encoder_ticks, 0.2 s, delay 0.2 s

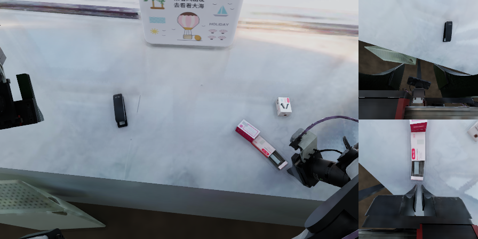R joints -43 109 64 -43 -41 -89, 298 -387 21, 46 48 -75, 73 -69 0, 11. L joints 18 73 84 -67 0 0, 265 316 267, 52 17 -83, 30 -95 0, 86. Camera 35 -72 770, 47 5 -88, 11 -99 0
1564,3293,2774,1559,1579,1039,11,2251,2881,3005,1281,2046,2052,86

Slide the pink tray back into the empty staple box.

1568,3289,2766,1555,1566,1046,10,2251,2881,3005,1281,2046,2052,87
